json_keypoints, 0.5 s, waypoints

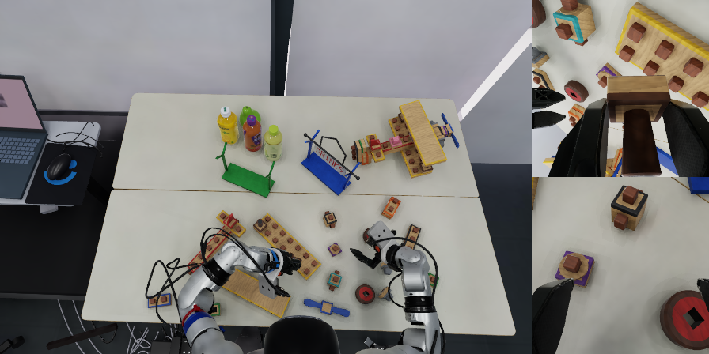R 326 -205 78, 54 53 -65, 70 -71 -1, 81. L 251 -8 109, 14 -59 -80, 41 77 -49, 31. Camera 41 49 1048, 44 2 -90, 2 -100 -2
{"right": {"points": [261.3, -269.4, 156.1, 290.0, -169.3, 77.9, 361.3, -241.4, 77.4]}, "left": {"points": [234.2, 62.7, 204.8, 261.6, 12.0, 96.6, 240.6, -27.0, 121.4]}}

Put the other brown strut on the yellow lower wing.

{"right": {"points": [261.4, -269.4, 156.1, 290.1, -169.2, 77.9, 361.4, -241.3, 77.4]}, "left": {"points": [209.4, 8.0, 184.5, 260.0, -22.8, 78.6, 236.2, -49.8, 81.2]}}
